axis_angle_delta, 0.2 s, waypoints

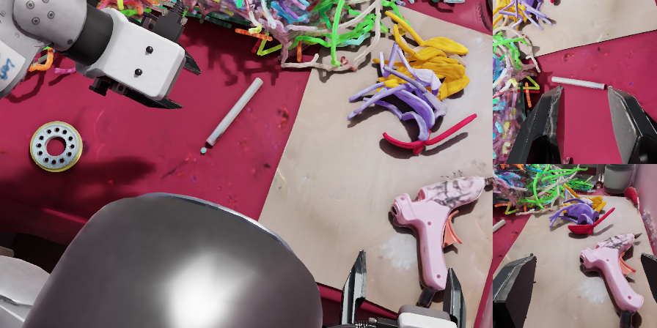R 163 -137 112, 94 17 -29, 18 -98 -2, 80. L 251 126 149, 10 -66 -74, -97 11 -23, 32. Camera 64 -12 775, 21 8 -97, 35 -94 0

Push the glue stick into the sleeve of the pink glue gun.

left position: 0.3 -0.9 -1.2; rotation: 0.53 -0.05 -0.85 12.0; gripper: 3.2
